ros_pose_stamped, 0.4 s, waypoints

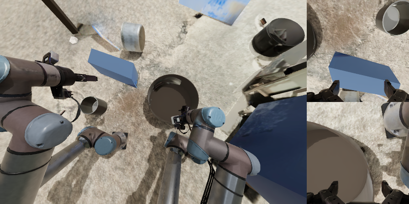R 214 -177 211, 6 19 -98, -96 27 -1, 88. L 378 357 421, 46 1 -89, 2 100 2, 88. Camera 152 -31 837, 25 5 -97, 6 -100 -4
right_pose: {position: {x: 0.2136, y: -0.1772, z: 0.2111}, orientation: {x: -0.603, y: 0.791, z: 0.058, w: 0.084}}
right_gripper: {position: 0.0876}
left_pose: {position: {x: 0.3778, y: 0.3570, z: 0.4214}, orientation: {x: 0.011, y: 0.972, z: 0.009, w: 0.235}}
left_gripper: {position: 0.0876}

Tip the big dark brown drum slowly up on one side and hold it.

right_pose: {position: {x: 0.1836, y: -0.1636, z: 0.1832}, orientation: {x: -0.671, y: 0.735, z: 0.075, w: 0.064}}
